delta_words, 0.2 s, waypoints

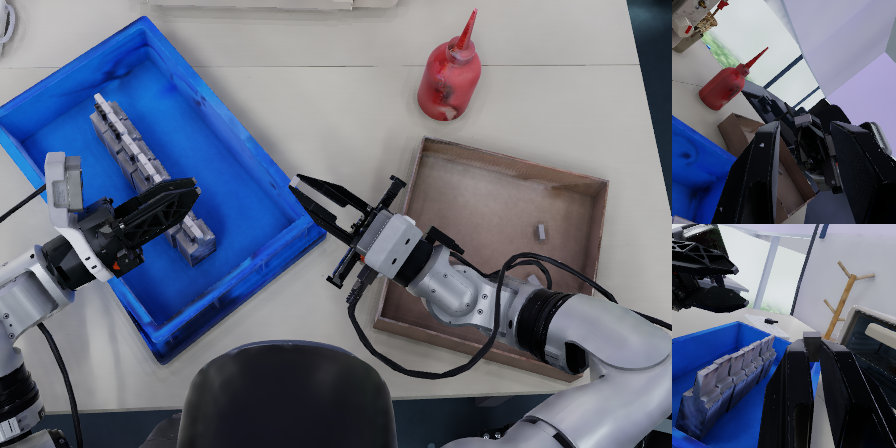R 14 699 291, -84 -23 49, 54 -33 77, 8. L -89 691 280, 84 -16 52, 22 -77 -59, 29. Camera 861, 6 94 34, 100 -6 0

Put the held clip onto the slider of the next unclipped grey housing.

R left 24 up 20 away 4 tipaway 7 tipleft 5 close 8 L right 30 up 7 near 3 tipnear 4 cw 1 tipright 6 open 1
